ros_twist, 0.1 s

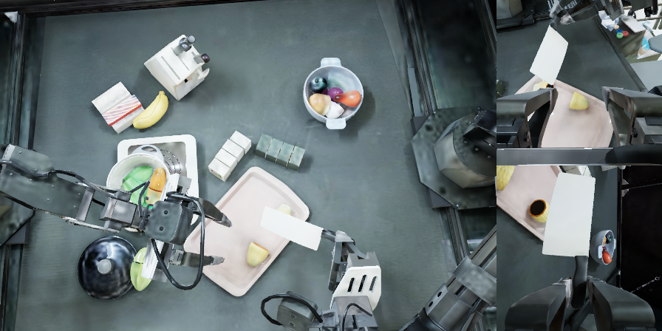R -152 -177 136, 84 3 -55, 55 -7 83, 15. L -137 9 153, -25 -83 -50, -96 29 -1, 48. Camera -213 -29 798, 29 -2 -96, -8 -100 -1

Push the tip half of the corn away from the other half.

right_twist: {linear: {x: 0.072, y: -0.110, z: -0.009}, angular: {x: 0.28, y: 0.59, z: 0.04}}
right_gripper: {position: 0.000}
left_twist: {linear: {x: 0.000, y: 0.000, z: 0.000}, angular: {x: 0.00, y: 0.00, z: 0.00}}
left_gripper: {position: 0.049}
